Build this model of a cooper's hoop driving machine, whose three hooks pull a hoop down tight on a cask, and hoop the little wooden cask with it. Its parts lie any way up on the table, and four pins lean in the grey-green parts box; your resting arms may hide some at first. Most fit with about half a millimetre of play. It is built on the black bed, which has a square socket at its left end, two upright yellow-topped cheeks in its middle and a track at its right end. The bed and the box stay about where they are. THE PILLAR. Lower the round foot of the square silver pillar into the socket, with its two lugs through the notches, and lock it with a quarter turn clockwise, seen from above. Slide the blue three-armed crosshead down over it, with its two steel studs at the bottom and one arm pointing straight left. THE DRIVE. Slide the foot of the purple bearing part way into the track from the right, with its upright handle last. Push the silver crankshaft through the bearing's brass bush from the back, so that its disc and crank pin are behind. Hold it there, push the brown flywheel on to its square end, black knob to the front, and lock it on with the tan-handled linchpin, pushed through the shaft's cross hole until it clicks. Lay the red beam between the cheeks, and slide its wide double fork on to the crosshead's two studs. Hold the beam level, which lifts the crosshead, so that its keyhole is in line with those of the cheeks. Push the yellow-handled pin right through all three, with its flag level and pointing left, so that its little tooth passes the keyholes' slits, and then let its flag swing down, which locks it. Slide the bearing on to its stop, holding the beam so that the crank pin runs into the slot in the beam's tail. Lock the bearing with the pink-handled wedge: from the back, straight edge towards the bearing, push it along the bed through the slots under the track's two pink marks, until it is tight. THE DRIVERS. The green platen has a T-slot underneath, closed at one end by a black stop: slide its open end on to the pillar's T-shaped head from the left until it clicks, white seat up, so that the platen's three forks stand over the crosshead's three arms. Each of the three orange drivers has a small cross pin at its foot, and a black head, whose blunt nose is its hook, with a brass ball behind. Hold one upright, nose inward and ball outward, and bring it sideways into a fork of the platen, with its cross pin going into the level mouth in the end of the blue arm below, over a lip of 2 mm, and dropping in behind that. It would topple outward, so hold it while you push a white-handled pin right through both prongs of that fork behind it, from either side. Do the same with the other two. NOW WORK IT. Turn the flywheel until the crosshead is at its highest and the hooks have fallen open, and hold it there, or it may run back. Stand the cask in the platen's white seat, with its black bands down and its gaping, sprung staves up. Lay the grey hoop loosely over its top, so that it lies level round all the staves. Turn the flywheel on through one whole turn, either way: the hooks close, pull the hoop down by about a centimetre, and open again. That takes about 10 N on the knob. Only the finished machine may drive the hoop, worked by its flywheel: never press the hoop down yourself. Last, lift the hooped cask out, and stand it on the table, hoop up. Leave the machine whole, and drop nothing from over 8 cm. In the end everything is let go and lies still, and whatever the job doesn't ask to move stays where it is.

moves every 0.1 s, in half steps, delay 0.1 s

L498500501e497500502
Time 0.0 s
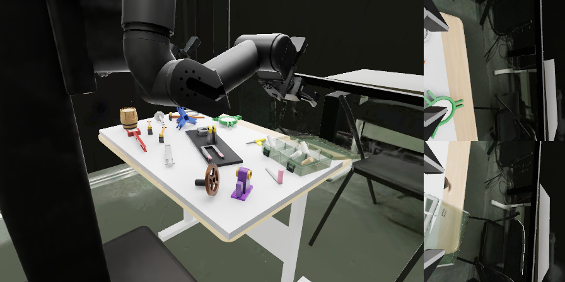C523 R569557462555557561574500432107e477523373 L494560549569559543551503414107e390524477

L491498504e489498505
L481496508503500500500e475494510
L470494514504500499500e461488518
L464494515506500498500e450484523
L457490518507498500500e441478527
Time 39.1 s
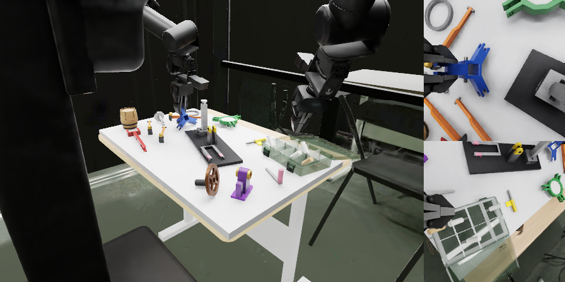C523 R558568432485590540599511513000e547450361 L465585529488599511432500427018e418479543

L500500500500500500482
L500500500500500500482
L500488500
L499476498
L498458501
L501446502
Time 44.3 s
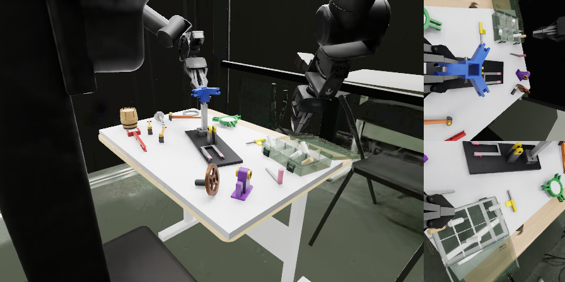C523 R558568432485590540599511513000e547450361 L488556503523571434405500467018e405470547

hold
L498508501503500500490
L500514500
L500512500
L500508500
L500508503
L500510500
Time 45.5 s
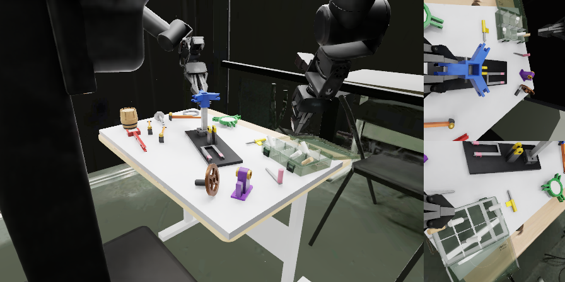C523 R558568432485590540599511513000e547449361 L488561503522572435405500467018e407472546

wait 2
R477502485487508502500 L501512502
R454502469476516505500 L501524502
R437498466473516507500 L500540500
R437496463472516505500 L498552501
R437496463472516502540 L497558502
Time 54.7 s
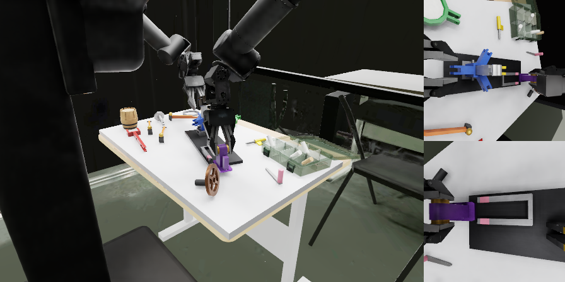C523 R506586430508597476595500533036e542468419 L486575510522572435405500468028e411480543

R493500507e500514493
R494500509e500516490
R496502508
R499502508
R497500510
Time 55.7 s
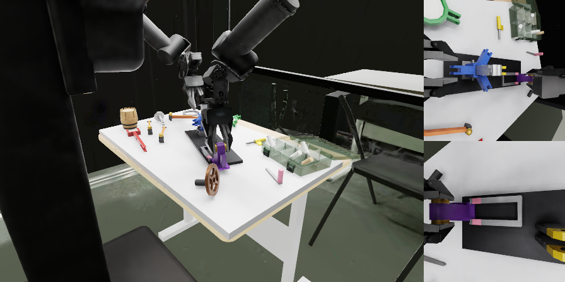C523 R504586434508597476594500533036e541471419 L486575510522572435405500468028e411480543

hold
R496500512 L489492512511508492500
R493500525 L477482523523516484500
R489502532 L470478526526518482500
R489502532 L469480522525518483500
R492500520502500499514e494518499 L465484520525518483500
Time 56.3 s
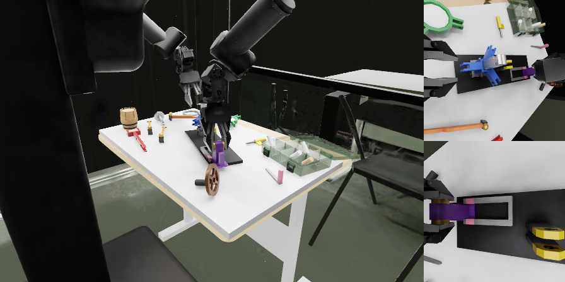C523 R503586438508597476594500533036e540472421 L482572515524579444403514479028e405474545

R497500507502502499513e500520486 L465486520527520483500
R499502498500502500512 L461488518527520486500
L462488515527520486500
R500484503 L459492514527520486500
R497468507 L458492510525520487500
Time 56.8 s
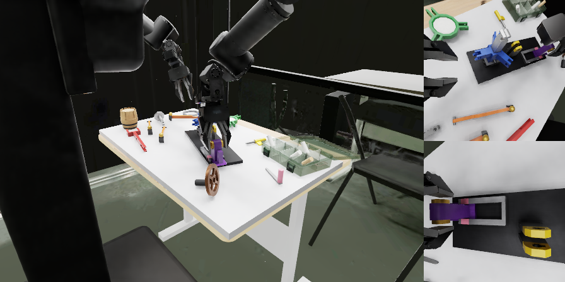C523 R502587440508597476595500532048e539474421 L473569520527587459404529500028e394468546

R496448515e511482492 L456494511526522489500
R497436517e513476491 L458496510527522490500
R493434500515506497500 L458498510527522490500
R492434481527510490500 L457498508526522492500
R486446449530512491500 L456500507526520492500
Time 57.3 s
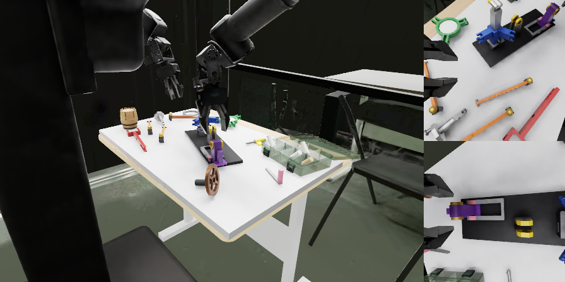C523 R501574443510598481595496531048e542469418 L463568524530593477411535528028e382463544

R481460438531512493500 L457500506524520493500
R484478450519508496500 L473502500515514497500
R479488446519508499478 L474504501516514498500
R485490440530510494478 L466504507522518497500
R479494436516508498484 L470504502516512498500
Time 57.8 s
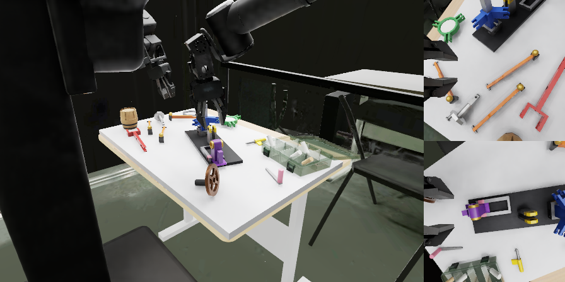C523 R499565432519598508596480518036e549469392 L454568527532594493420531551028e372461541

R476500438517508500500 L470506499516514498500
R486502442528510495500 L465508505523520498500
R478504435514510500500e482506412 L468510500514512500500
R479508439517510500500 L470510499514512500500
R485510437529510496500 L465510505523518501500
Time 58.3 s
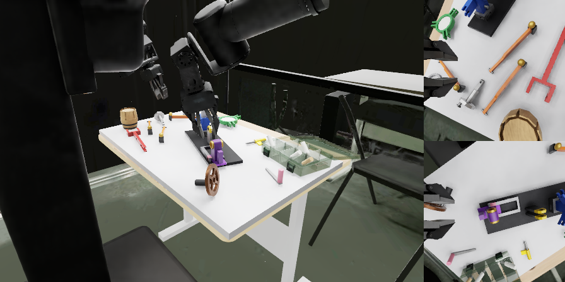C523 R496565419523595523597475508027e546472369 L447569529534594504427524564028e367460538

R479512432514508502500 L468510500516514501500
R478514435514508502500 L471512501516514501500
R486516442529510499500 L467516506523518501500
R485522430514510502500 L470514499515512504500
R487524433516508501500 L471516501515512504500
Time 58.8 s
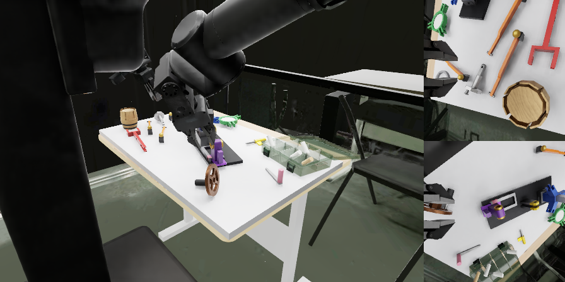C523 R494568406529584545596471493027e536470345 L440572532535592518438509578028e362460535

R488524442530508498500 L471518511524518503500
R485530434514506500500 L471518501515512504500
R486532442516506501500 L475522503515512504500
R490532448530508501500 L478526513523518505500
R490534448518504502500 L476524505516514506500
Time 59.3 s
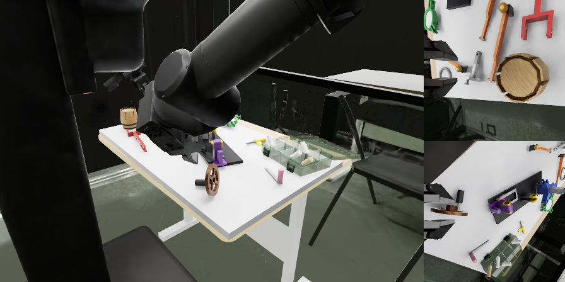C523 R493573394534571561594474479027e531474341 L435575535537588530449493586028e362461535

R488536459516502501500 L486524505513512505500
R495534469523504501500 L490524510516512506500
R493540466520502501500 L491524509516512506500
R494526475512502499500e466534490 L490518502511508505500
R496522488510500500500e465524485 L493510497
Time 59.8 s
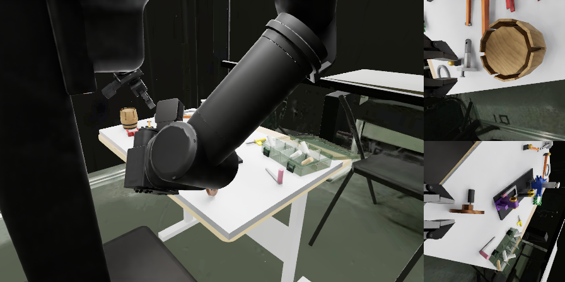C523 R492581385536560572593478472027e525489346 L433580538537584539458478588028e366464537

R501522492511502502500 L495504496
R502524496510502500500 L498502497
R499518498507502500500 L498502497
R499516498507500500500e474518494 L498502497
R500514497508500501500e471516491 L498502497
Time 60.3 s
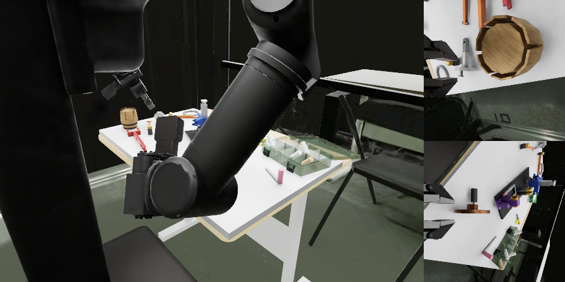C523 R492586384537553576593481469027e519496345 L432581538537584539459477588028e367464537

R501514494507502500500 L498502497
R499514498507502500500 L498502497
R497510500
R499504498
hold
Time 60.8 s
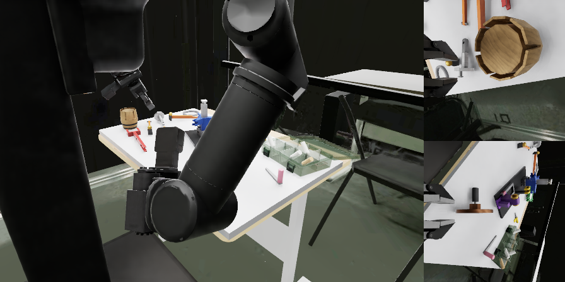C523 R493589384538549579593483467027e513501346 L432581538537584539459477588028e368465537

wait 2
R509512520 L508524511
R520526542498502501500 L518548522502502499500
R522526548 L519550523
R516520540499502498500 L512544516
R507512520499500498474 L507524510500502500471
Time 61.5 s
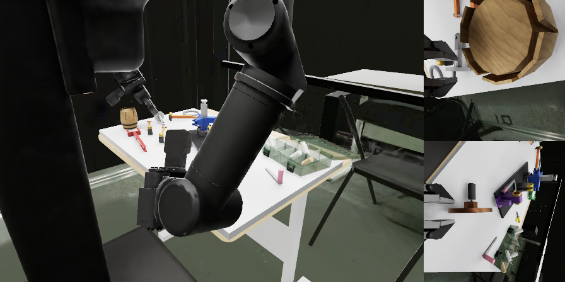C523 R496594390539550578592483465027e514502348 L435589541538584540460476589028e374469540

R500502507500500500474 L502508503500502500471
R498500501500500500485 L500500503500500500482
R498500501500500500493 L500500500499500498493
R500500500500500500493 L500500500499500498493
R500500500500500500493 L498500501500500500493
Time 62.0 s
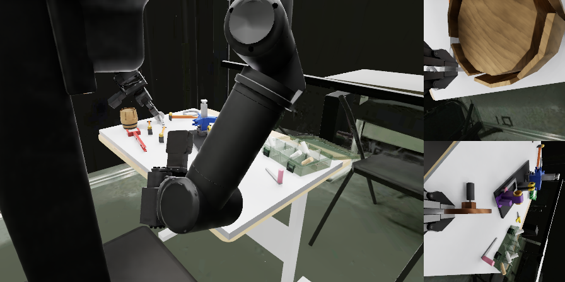C523 R497594392539550577592482465008e514502349 L436591542538584539461476589008e376470540

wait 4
R500488500 L498488501
R500476500 L498476501
R502458499 L506456501
R503448500 L508444501
R501450512487494502493 L528436505498506501493
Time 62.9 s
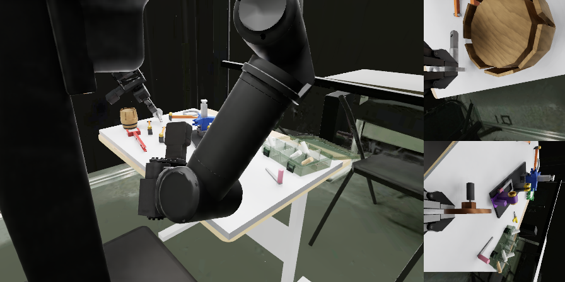C523 R496589392539550578592482466008e518498347 L434585541537585539462476589008e372467539

R497456524475488503493 L550434509496516505493
R499462533475490503494e536420467 L567432509496518505493
R497470534481492504493e520438473 L567434504498518504493
R499474533482492503493 L568438499498520504493
R501484522491496501493 L546460502498512501493
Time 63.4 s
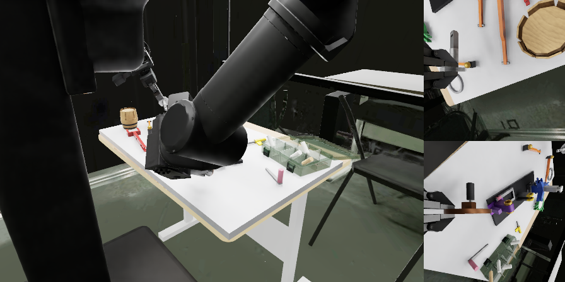C523 R494581397530566569595478479008e527481340 L444571541535589530476477594008e370461539

R499486523491496501493 L549462497498512501493
R493492525485490503494 L552460488497516507493
R491484536483490504493 L573446485498522504493
R497488524490494502493 L551462493498514501493
R497488527492492503494 L552468488497514500493
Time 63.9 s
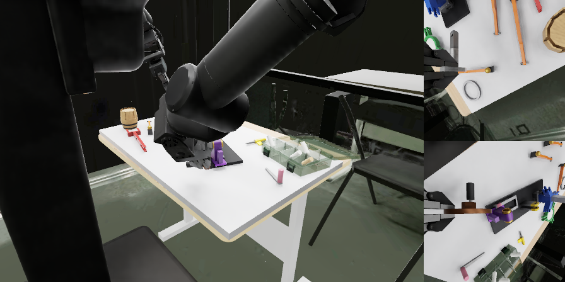C523 R493579403524575562597478489008e529475339 L455562539533591523491478597008e378459543

R495496528485490503493 L557468477495518503493
R494490541483490504493 L572458476498520504493
R498490531492492503494 L550470487498512501493
R496490532492492503494 L550476484498514501493e540502508
R494498529485488503494 L555476474496518505493e556502510
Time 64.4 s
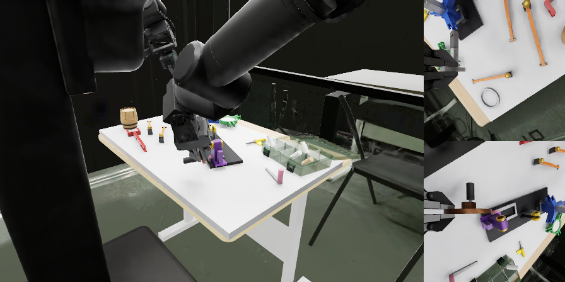C523 R491578408517583554598480499008e531473341 L466556534532593516505481598008e389457547

R491492546487486506494 L571470462494522502493
R496492532493492505493 L547480477496514501493
R498494531492490503493 L547482477498512501493
R494502529486486505494 L555482466497518502493
R495498545487486506494 L569478459494522502493
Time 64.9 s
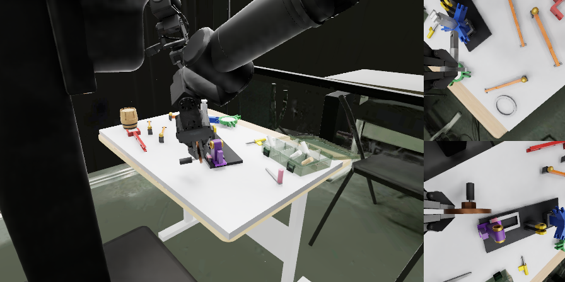C523 R490578414509590544598485511008e535474347 L478552526530595508520486597008e402457549

R498496531493492505493 L547484477497514500493
R499498533495490503493 L545488473497512500493
R495506528487486506494 L553490460494518502493
R502506540487484506493 L566486451494522502493
R505504528492490503494 L545488473499514498493
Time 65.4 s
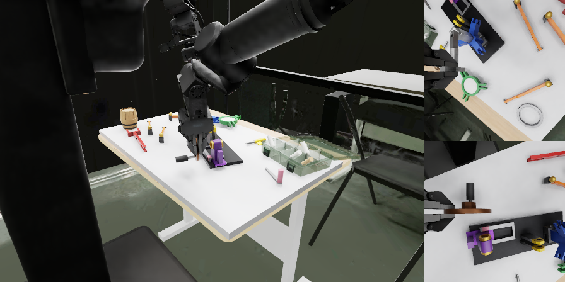C523 R488579420500594535597492521008e540477356 L489549518528596500534491594008e416455548

R507506524492492503493 L542492470497514500493
R504512519487490506494 L550498457496518501493
R509512530490486507493 L562496446494522499493
R508508521495492503494 L540496467496512498493
R507502510 L539498465496512498493
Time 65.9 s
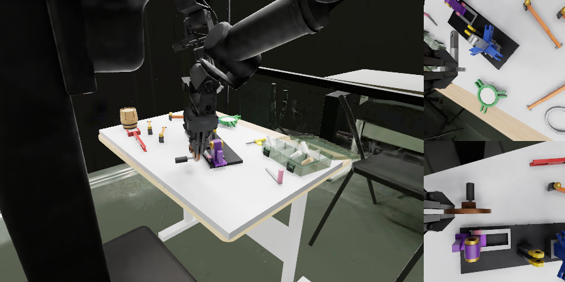C523 R489581426491596525595500532008e543479368 L501549507526596492549494587008e432455544

L547504452494518499493
L555506439492522499493
L534504461494514499493
L531508461496514498493
L537514449494518499493
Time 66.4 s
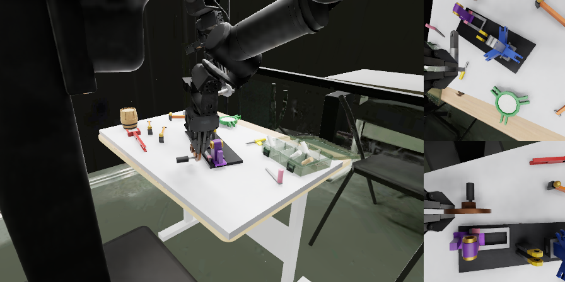C523 R489582427491597525595500532008e544479369 L510550498525596485560497580008e441455540

L543516436492520499493
L528510460494512499493
L526516460494514499493
L532522448493518497493
L533528433493522497493
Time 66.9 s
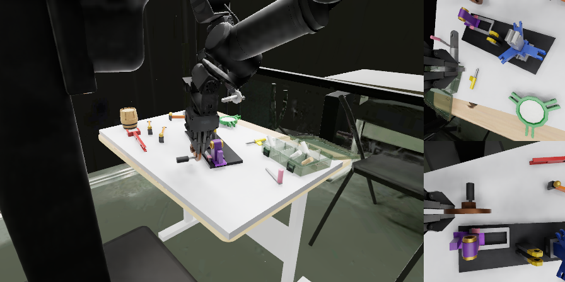C523 R489582427491597525595500532008e544479369 L519554486523594476572500569008e451458534

L522518458496514498493
L516522457494514499493
L520530449493518497493
L519538433490520497493
L512524458493512497493
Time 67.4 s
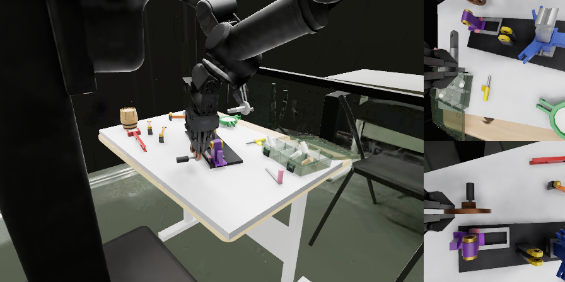C523 R489582427491597525595500532008e544479369 L525559474521593469581502558008e458462527

L506528459493512497493
L506538449494518495493e508544477
L501546438492520496493e509552471
L501528453492512499493
L500524466493510497493
